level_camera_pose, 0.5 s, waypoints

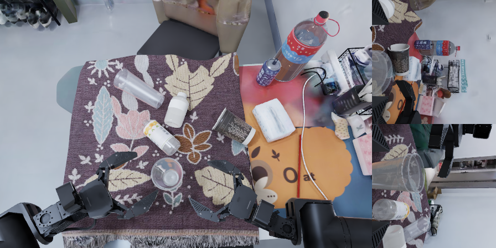R 23 623 56, -86 21 47, 48 2 88, 108. L -88 561 73, 83 21 52, 54 -4 -84, 108. Camera 761, 0 94 33, 100 0 0
R506656264414521547548502588108 L478640268583521552554496416108

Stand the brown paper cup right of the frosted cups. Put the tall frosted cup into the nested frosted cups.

R515666278427555541549501587108 L460644296559545568581466452108
